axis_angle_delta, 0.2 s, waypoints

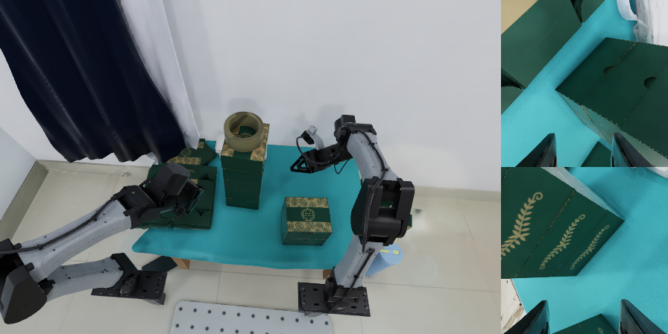R 361 -185 168, 2 74 -67, 57 -56 -60, 44. L 245 122 157, 54 -35 -76, 63 -43 65, 34. Camera -131 -46 909, 54 2 -84, 7 -100 2

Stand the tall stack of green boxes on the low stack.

right position: 0.7 1.6 1.0; rotation: 0.65 -0.48 0.59 6.0; gripper: 4.4
left position: 0.0 -0.4 -0.6; rotation: -0.49 0.15 0.86 6.6; gripper: 3.4
